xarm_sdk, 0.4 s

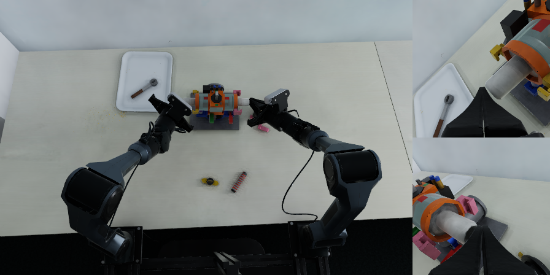R 426 -134 133, 72 60 -35, 54 -80 -26, 0. L 431 109 137, 83 -28 -48, -51 -74 -44, 0. Camera -5 42 993, 34 -2 -94, -3 -100 1
right.set_servo_cartesian([426.0, -134.3, 133.1, -143.3, -64.4, 0.4])
right.set_gripper_position(0)
left.set_servo_cartesian([431.4, 109.2, 136.6, -137.7, -49.4, -69.0])
left.set_gripper_position(0)

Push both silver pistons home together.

right.set_servo_cartesian([426.2, -122.1, 136.9, -144.5, -65.1, 2.3])
left.set_servo_cartesian([428.3, 96.4, 135.5, -136.9, -48.8, -71.0])
